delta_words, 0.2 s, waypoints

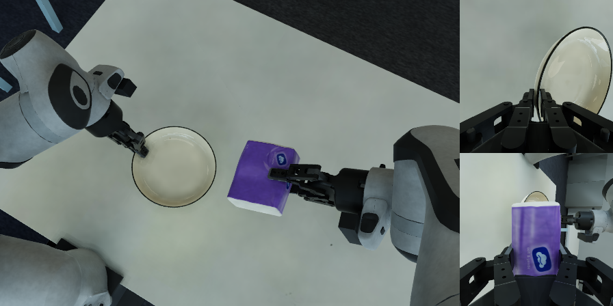R 98 709 199, -85 46 27, -43 -89 16, 48. L -198 810 298, 39 90 -20, 80 -43 -41, 8. Camera 924, 0 94 34, 100 0 0

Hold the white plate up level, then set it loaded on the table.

R left 42 down 2 cw 3 tipright 2 close 39 L left 1 tipaway 0 close 8
